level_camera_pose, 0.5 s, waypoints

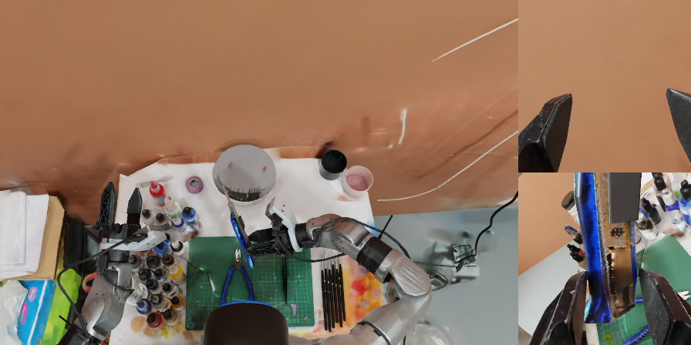R -17 945 235, -93 35 -7, 17 61 77, 35. L -252 808 305, 7 -24 97, 34 92 20, 65. Camera 1121, 0 92 39, 100 0 0
R496736309407535493517561577035 L437702326507476597534592520065

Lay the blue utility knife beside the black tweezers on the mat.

R494734305401515497508570571000 L446699327523467592521594528062
